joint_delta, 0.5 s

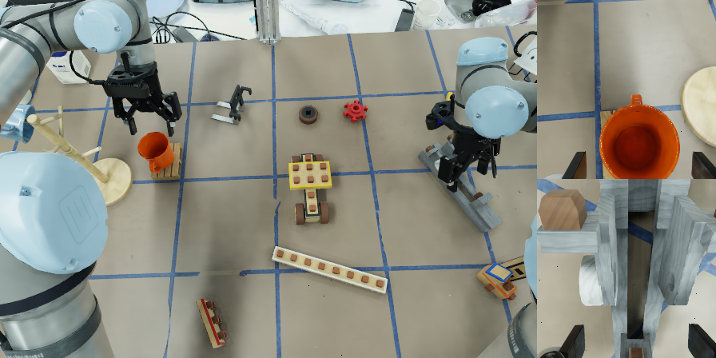R joints 76 -65 101 -106 -108 -39, 495 -444 55, -41 -21 -89, 46 -89 -1, 86. L joints -88 -132 -63 -104 95 -175, 623 283 112, -49 6 -87, 8 100 3, 87. Camera 177 -20 802, 42 4 -91, -2 -100 -5

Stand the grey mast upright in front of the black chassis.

R492504524468498492479 L500500500500500500501
